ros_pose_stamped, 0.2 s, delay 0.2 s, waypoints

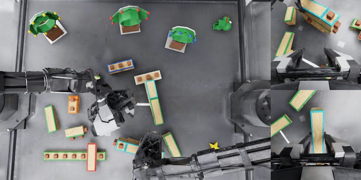R -151 -51 86, 1 -1 -100, -97 25 -1, 31. L -48 21 68, -48 -42 -77, -44 87 -20, 51. Camera -7 -11 712, 9 -1 -100, 2 -100 1
right_pose: {position: {x: -0.1512, y: -0.0514, z: 0.0862}, orientation: {x: -0.613, y: 0.790, z: -0.006, w: 0.001}}
right_gripper: {position: 0.0313}
left_pose: {position: {x: -0.0475, y: 0.0214, z: 0.0682}, orientation: {x: 0.186, y: -0.922, z: 0.167, w: 0.295}}
left_gripper: {position: 0.0514}

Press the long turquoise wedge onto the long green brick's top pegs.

right_pose: {position: {x: -0.1504, y: -0.0510, z: 0.0916}, orientation: {x: -0.613, y: 0.790, z: -0.006, w: 0.001}}
right_gripper: {position: 0.0000}
left_pose: {position: {x: -0.0474, y: 0.0219, z: 0.0683}, orientation: {x: 0.187, y: -0.922, z: 0.169, w: 0.295}}
left_gripper: {position: 0.0521}
